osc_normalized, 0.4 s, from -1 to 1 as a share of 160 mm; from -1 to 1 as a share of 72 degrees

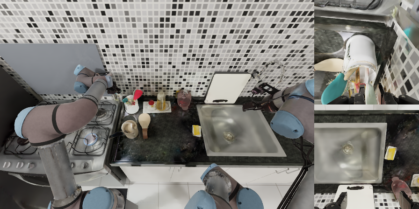R 373 -397 451, 45 0 -89, 0 100 1, 87. L 720 381 221, 11 -67 -73, 99 12 4, 24. Camera -49 71 1006, 63 1 -78, 1 -100 0

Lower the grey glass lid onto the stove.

[0.000, 0.000, 0.000, 0.000, 0.000, 0.000, -1.00, 0.013, 0.373, 0.391, 0.141, -0.159, 0.050, 0.18]
